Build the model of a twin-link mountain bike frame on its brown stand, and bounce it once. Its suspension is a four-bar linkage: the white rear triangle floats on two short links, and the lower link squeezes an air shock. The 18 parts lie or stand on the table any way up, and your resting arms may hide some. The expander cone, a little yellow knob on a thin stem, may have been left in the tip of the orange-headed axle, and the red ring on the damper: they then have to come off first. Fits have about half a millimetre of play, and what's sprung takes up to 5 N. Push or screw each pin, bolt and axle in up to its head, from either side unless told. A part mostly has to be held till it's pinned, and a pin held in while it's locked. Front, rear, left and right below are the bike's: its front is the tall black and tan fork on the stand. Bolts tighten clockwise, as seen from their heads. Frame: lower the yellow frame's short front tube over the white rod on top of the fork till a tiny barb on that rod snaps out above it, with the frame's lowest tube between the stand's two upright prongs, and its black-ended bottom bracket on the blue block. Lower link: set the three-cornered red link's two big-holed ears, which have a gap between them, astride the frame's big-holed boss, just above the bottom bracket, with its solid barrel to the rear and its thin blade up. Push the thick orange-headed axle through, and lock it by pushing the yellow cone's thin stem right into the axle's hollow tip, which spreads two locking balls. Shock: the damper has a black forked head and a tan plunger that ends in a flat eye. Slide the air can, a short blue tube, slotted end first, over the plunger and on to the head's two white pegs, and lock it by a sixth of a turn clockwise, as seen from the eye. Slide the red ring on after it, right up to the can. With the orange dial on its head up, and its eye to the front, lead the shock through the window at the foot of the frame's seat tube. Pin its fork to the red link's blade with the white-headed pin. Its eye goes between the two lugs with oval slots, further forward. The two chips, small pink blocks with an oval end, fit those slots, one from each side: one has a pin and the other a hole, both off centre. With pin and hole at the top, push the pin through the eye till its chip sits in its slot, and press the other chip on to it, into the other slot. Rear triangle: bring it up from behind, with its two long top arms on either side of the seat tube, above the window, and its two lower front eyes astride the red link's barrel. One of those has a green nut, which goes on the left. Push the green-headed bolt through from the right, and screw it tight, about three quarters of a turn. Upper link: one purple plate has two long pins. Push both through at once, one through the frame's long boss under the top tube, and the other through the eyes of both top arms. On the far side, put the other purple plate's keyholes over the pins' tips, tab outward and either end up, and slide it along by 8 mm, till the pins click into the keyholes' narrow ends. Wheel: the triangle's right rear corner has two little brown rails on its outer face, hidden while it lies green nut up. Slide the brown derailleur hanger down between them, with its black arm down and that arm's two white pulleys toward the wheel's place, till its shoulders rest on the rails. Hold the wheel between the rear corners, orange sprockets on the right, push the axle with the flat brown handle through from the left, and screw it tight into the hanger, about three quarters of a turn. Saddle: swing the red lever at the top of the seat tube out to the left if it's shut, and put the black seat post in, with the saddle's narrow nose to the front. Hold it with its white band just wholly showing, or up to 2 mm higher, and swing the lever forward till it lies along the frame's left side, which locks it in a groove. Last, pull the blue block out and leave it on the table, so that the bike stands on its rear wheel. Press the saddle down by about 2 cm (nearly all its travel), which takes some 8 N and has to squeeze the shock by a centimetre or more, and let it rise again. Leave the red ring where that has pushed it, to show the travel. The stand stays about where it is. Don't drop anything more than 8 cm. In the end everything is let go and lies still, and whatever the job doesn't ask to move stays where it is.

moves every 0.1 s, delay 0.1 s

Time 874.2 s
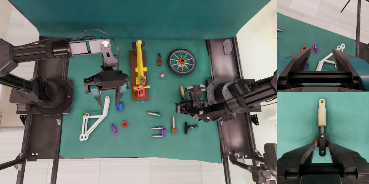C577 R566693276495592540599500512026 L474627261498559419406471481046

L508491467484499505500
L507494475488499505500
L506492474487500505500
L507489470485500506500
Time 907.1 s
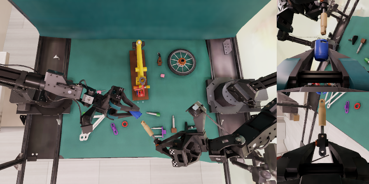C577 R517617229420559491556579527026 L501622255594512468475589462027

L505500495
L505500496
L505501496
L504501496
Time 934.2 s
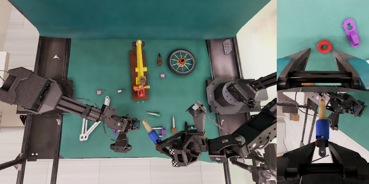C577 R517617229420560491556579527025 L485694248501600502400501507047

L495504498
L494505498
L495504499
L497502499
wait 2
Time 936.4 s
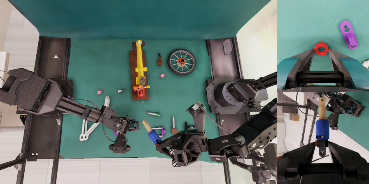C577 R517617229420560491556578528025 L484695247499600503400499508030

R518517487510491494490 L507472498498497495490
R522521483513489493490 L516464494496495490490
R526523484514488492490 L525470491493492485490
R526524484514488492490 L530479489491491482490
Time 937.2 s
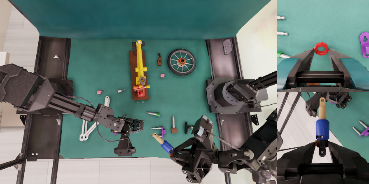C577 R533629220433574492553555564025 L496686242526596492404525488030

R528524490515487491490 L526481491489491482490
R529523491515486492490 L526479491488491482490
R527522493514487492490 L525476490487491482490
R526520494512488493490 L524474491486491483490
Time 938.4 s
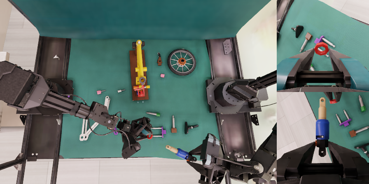C577 R548640216446584496538528588025 L517669233575559471437553443030

R501503500 L510460496483496484490
L509460496483496484490
L507459497483497484490
L505458498482497484490
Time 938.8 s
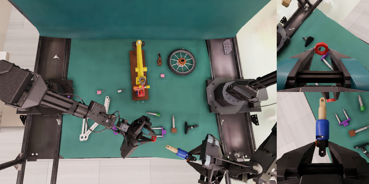C577 R549640216446584497538527588025 L520661231584542466447550432030

L502457499482498485490
L501457499482498485490
L500467501488499489490
L501470501489500490490
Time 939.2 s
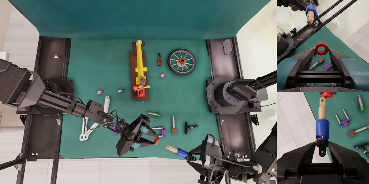C577 R549640216447584497538527588025 L521649229590520462457543421030

L501472500489500491490
L502471500489500491490
L501479502493499494490
L504484501496499496490
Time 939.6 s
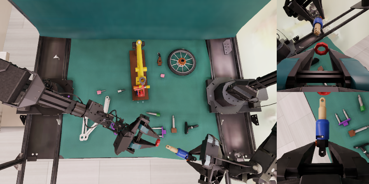C577 R549640216447584497538527588025 L521644229591510460459537417030

L507487500498500497490
L509487498498500497490
L510488498498500497490
L511492498498500497490
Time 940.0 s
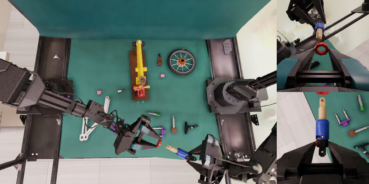C577 R549640216447584497538527588025 L523641228591507460460536416030

L511493498498500498490
L509493499498499498490
L506493501
L504494501
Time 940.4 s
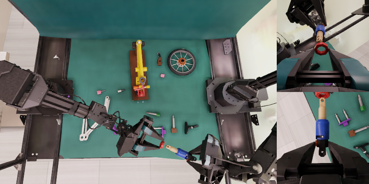C577 R549640216447584497538527588025 L525641227591506460460536415030

L503494500
L503494500
L503494501
L502495501
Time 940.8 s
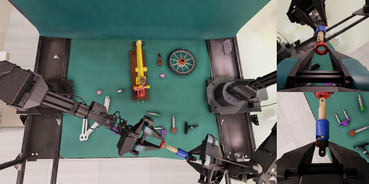C577 R549640216447584497538527588025 L525641227592506460461535415030

L501496500
L501498501
hold
hold
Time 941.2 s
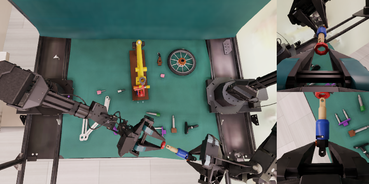C577 R549640216447584497538527588025 L526640227592505460461535415030

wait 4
L500499501500501499490
L502499500
L503500498
L504500498
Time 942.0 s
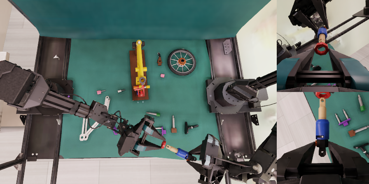C577 R549640216447584497538527588025 L526639227591504460461536415030

L505500497
L505501496
L504502497
L504502496
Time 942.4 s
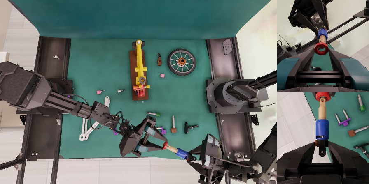C577 R549640216447584497538527588025 L528639227591503460461537415030

L505501497
L505501496
L505502497
R498499501 L504500498
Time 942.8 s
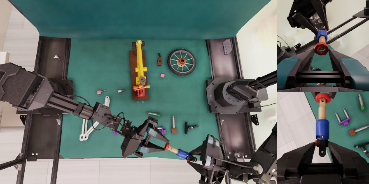C577 R549641215447585497538527589025 L529639225591503459461537416030

R498499501 L503500499
L502502499
L502501499
L501501499
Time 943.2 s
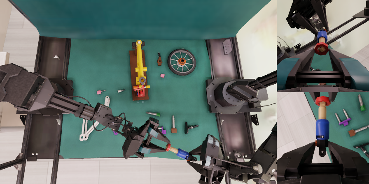C577 R549641215447584497538527589025 L530639225591503459461537416030

hold
hold
hold
hold
L499502499500499500490
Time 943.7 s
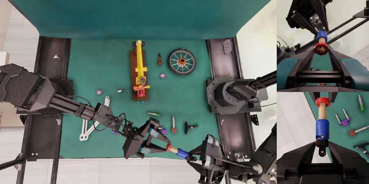C577 R549641215447584497538527589025 L530639225591504459461536416030

L501501498
L503501498
L504501497
L504500497
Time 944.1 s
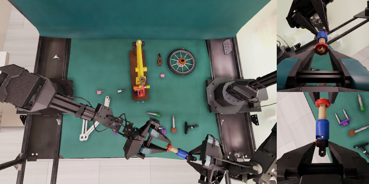C577 R549641215447585497538527589025 L531640225592503460462536415030

L504500497
L504501497
L504500496
L505500497
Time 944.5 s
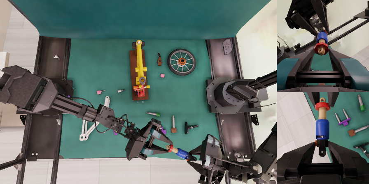C577 R549641215447585497538527589025 L533640224592503460462536415030

L505500497
L505500498
L505501497
L505500497
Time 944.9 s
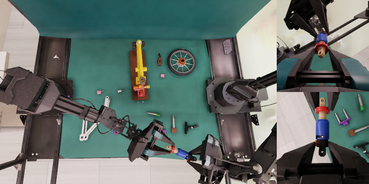C577 R549641215447585497538527589025 L534640223592503460462536415030

L505500497
L504499497
L504500497
L505500498
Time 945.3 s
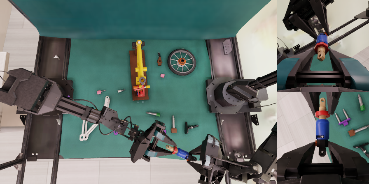C577 R549641215447585497538527589025 L536640222592503460462536415030

L504500498
L503500499
L502500499
hold
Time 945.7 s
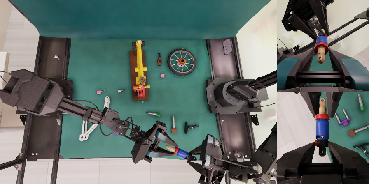C577 R549641215447585497538527589025 L538640222592503460462536415030

L501500499
L502500499
L502499499
L502500499
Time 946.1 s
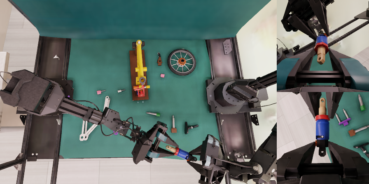C577 R549641215447585497538527589025 L538640221592503460462536415030

R499500502 L502500500
R499500502 L503500499
R498499501
R498499502 L502499501
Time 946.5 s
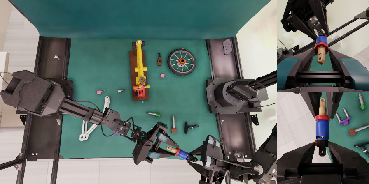C577 R550641215447585497537527589025 L538640221592504460461536415030

R497499502
R497499502
R497500502
R497500502
R497499503
R497499503
R497499502
R497500502
R497500502
R497499503
R497500502 L500500500500500500514
R498500503 L500500500500500500510
R497499503 L500500500500500500508
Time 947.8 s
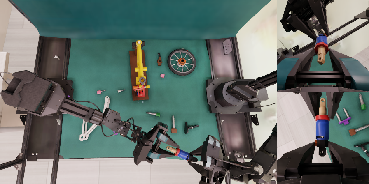C577 R549640215446584497537527589025 L539640221592504460461536415039

hold
R502501499 L502498499497500501500
R502501499 L503498498493500501500
R502501499 L504496498491500502500
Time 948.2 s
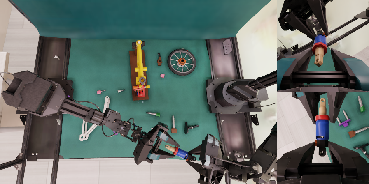C577 R548640216446584497538527588025 L539641220592504460461532414039

R502501499 L504495497491500501500
R502501499 L504495497492500501500
L503495498494501500500
L501495498497501499500
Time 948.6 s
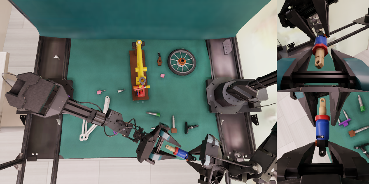C577 R548640216446584497538527588025 L540641220592503460460523411039

L501495499
L500495500
L500496500
L500496500
L500497500
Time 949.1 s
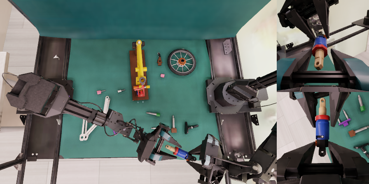C577 R548640216446584497538527588025 L541641220591502459460521411039

L500497500
L500498501
L500498501
L500497501
L500498500
L500498500
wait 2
L498498502499500501500
L496494503
L496495504
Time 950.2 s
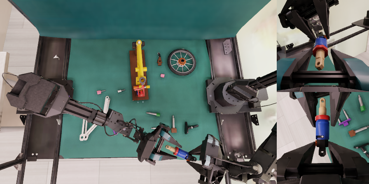C577 R549640215446584497538527588025 L541640220591502459460521411039

L496495503
L497496502
L497497501
L497497501
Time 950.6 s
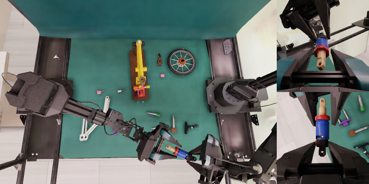C577 R549640215446584497538527588025 L540640220591501459460521411039

L497499501
L498498500
hold
hold
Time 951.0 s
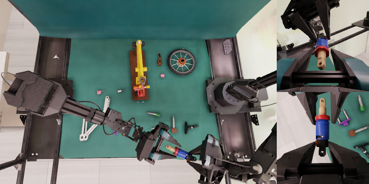C577 R549640215447584497538527588025 L540639221591501459460520411039

hold
L500501499499500501461
L500501499500500501461
L500500500500500500474
L500499500500500500474
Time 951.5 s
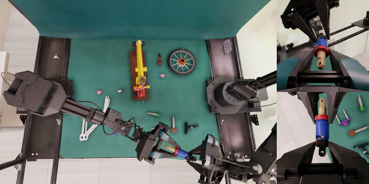C577 R549640216447584497538527589025 L540639220591502459460520411028

L500499500500500500474
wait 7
R500500500500500500514
R500499500500500500514
R500499500500500500512
hold
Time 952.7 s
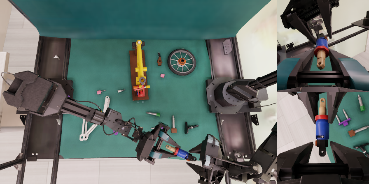C577 R549640216447584497538527589037 L540639221591502459460520411028

hold
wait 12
R504494500
R508487500
R511478502
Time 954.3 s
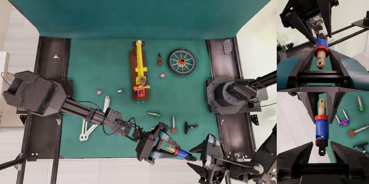C577 R550638216447584497538527588038 L540639221591502459460520411028

R512475503499500501500
R498477513497501505500
R483482521496501508500
R477488524497501508500
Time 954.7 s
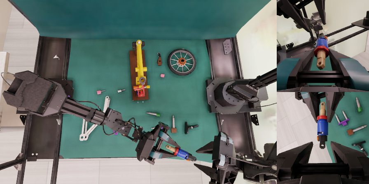C577 R551630218444582494536531588038 L540639221591502459460520411028

R474492530499502509500
R475492532499502510500
R475492532499502510500
R476491534500502510500
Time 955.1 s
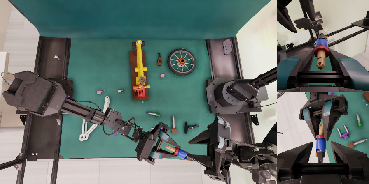C577 R543625227434575492533539586038 L540639221591502459460520411028

R478491536500502511500
R480492535500502511500
R482492536501501511500
R484492538503501511500
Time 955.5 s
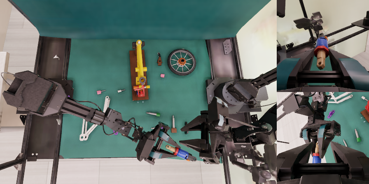C577 R535618239423563492528545584038 L540639221591502459460520411028

R486492537503501511500
R488492538503502511500
R490492539504501511500
R492493538505501511500
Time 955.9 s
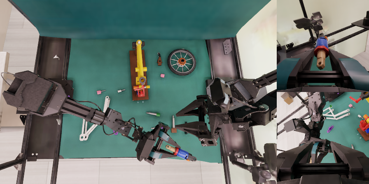C577 R531613251415552494523547585038 L540639221591502459460520411028

R495493539506502511500
R498493539507501512500
R499496535507501510500
R501504536509501508500
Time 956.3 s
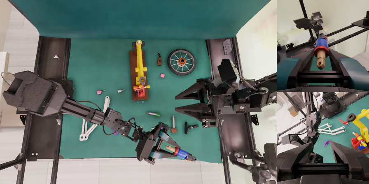C577 R530607264407537498516545588038 L540639221591502459460520411028

R503512538511501507500
R503515535510501506500
R507519534511501505500
R511523533513500504500
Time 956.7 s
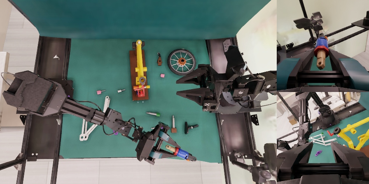C577 R533607278403524504512535593038 L540639221591502459460520411028

R511524529512500503500
R514528527511500501500
R517533524512499500500
R518533521512498499500
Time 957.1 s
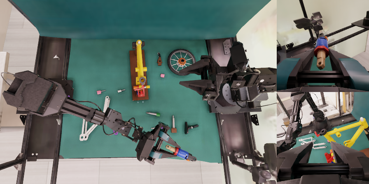C577 R537612286402518507511521597038 L540639221591502459460520411028

R518533517510498498500
R516532512507498496500
R515531508506498496500
R512528506505498496500
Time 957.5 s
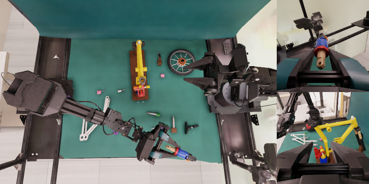C577 R543619292401515507508508599038 L540639221591502459460520411028

R508523505502499496500
R506521504500500496500
R505519502499500497500
R505519502499500497500
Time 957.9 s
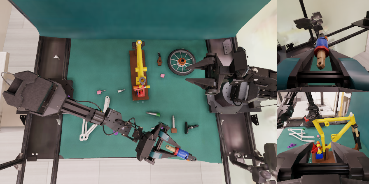C577 R547624293401516506507501600038 L540639221591502459460520411028

R505518503499500497500
R504518504499500496500
R504518504499500496500
R503517503498501496500
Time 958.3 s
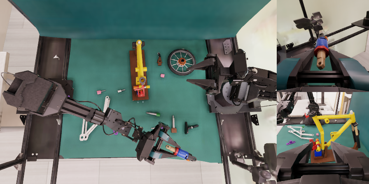C577 R548626293401516506505497600038 L540639221591502459460520411028

R502514502497501497500
R501512502496501497500
R500511502496501497500
R499511502496501497500
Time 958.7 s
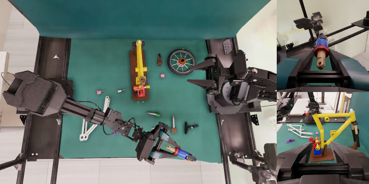C577 R549627293402517506505496600038 L540639221591502459460520411028

R499511502496501497500
R499510502497501498500
R500507501
R500503501
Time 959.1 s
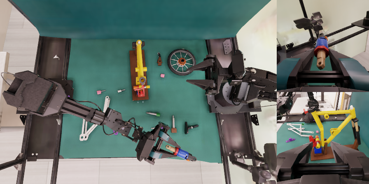C577 R549629294402518506506499600038 L540639221591502459460520411028

hold
hold
hold
hold
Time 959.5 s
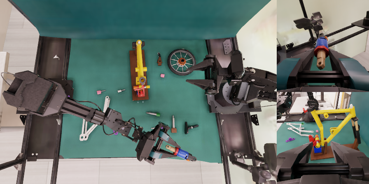C577 R549630294402519506506499600038 L540639221591502459460520411028

L504512506
L507521512499498500490
L510534520499496501490
L511547524500496503490
L509547521501496503490
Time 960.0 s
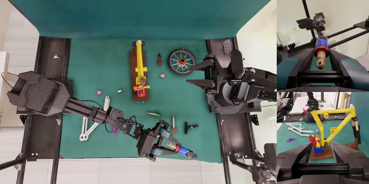C577 R549630294402519506506499600038 L541642224592499461462519410028

L507544519501497503490
L504539516501497503490
L503536514501498503490
L503533512501498503490
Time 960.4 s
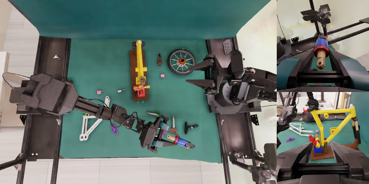C577 R549630294402519506506499600038 L544651230593500464465518408028

L502529509501499503490
L501526508
L500526507501499503490
L500525507501499503490
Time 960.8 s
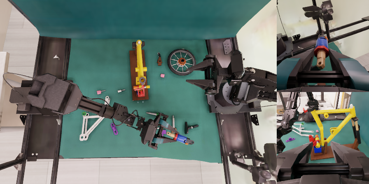C577 R549630294402519506506499600038 L544655233594500466466518408028

L500524506
L500525507501499503490
L500525507500498503490
L500522505
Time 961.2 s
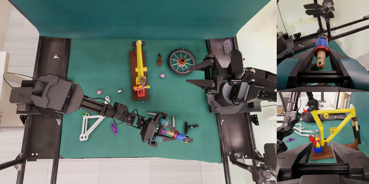C577 R549630294402519506506499600038 L545658234594500466467518407028

L499519503
L499518503
L499517502
L499516502
L499516502
